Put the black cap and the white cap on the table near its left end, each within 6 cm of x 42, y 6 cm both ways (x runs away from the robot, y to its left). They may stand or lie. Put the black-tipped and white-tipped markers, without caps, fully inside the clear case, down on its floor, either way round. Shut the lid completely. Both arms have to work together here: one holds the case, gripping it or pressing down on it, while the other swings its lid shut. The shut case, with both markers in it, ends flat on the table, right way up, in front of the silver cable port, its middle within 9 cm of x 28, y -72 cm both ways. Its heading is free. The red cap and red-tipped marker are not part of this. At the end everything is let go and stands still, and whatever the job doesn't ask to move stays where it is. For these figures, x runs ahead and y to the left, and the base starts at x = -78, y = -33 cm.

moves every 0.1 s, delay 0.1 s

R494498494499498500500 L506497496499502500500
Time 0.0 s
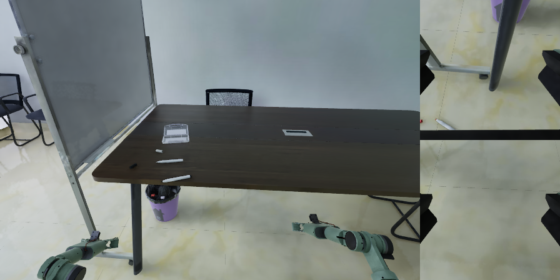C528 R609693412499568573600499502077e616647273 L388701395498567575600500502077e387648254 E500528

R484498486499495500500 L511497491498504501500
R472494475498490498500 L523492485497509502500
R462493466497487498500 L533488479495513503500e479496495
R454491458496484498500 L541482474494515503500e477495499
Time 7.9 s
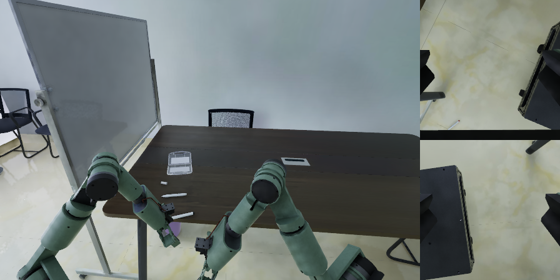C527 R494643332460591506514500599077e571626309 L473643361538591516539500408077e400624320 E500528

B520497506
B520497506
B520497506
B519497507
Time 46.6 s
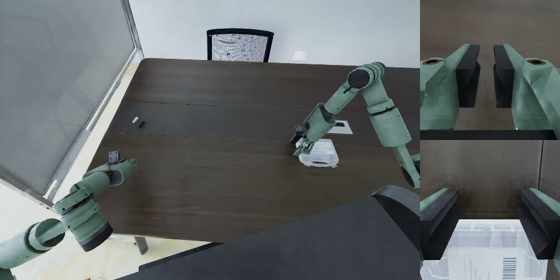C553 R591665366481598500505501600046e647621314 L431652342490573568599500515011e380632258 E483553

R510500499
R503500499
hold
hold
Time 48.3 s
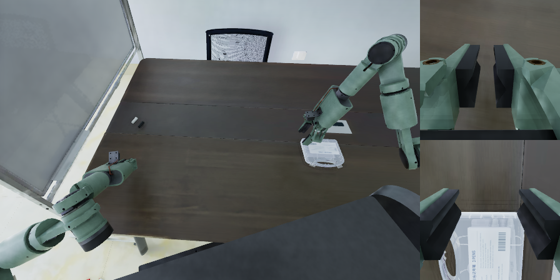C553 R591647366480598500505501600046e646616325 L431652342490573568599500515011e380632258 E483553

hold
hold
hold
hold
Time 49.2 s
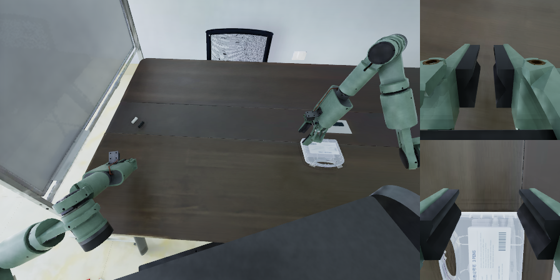C553 R591647366480598500505501600046e646616325 L431652342490573568599500515011e380632258 E483553

done
